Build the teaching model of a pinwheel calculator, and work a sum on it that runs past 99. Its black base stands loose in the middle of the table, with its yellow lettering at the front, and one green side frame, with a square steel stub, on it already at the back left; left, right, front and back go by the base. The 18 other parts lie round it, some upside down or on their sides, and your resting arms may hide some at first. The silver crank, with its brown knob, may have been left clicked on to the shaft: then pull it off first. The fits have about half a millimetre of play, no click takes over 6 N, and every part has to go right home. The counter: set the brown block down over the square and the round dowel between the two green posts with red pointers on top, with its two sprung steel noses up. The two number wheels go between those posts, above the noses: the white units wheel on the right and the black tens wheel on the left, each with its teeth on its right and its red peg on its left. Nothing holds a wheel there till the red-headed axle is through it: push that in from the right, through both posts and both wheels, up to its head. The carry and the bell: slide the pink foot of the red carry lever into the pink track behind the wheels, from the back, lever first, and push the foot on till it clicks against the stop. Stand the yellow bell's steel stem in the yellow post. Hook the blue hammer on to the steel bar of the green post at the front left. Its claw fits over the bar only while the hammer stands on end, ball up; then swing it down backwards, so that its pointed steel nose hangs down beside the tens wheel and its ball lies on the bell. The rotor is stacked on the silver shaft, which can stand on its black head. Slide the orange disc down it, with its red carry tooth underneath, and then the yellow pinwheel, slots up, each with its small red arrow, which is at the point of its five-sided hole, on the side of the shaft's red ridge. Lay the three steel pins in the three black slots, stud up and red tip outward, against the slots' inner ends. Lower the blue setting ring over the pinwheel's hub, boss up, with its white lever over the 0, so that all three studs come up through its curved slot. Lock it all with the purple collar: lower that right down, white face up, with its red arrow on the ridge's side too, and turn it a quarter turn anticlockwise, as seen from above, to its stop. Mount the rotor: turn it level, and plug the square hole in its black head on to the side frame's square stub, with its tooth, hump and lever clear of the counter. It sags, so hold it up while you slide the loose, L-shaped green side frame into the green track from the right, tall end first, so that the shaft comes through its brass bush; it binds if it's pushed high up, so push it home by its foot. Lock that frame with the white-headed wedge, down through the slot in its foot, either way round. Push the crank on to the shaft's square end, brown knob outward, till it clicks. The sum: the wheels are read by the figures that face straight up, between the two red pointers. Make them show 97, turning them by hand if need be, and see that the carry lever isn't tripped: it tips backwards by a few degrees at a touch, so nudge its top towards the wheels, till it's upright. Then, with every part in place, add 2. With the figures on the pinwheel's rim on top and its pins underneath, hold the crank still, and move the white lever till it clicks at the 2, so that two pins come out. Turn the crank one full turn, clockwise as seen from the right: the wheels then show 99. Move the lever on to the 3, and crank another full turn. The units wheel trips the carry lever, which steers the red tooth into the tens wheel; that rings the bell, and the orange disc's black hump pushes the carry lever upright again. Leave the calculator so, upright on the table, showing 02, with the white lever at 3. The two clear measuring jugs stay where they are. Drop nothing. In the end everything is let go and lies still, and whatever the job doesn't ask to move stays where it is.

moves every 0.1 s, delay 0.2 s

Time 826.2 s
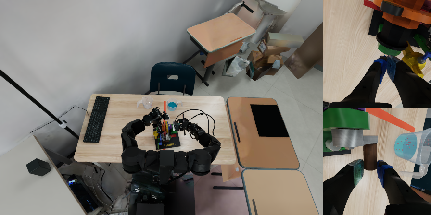C560 R531797389457572554489437577016e574731318 L495788369500600501539501408000e454726337

L500508495
L500508495
L500508495
L500508495
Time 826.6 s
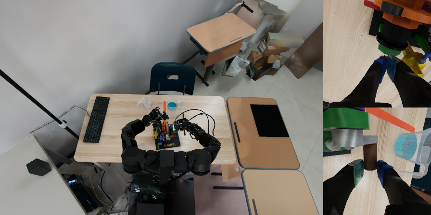C560 R531797389457572554489437577016e574731318 L495788369500600502539502408000e454726336

L500508495
L500508495
L500508495
L500509494
L499510493
L499510493
L499510494
L499510494
L499510494
L499510494
L499510494
L499510493
L499510494
R500504498 L499510494
R499509498 L499510493
R500512495 L499510493
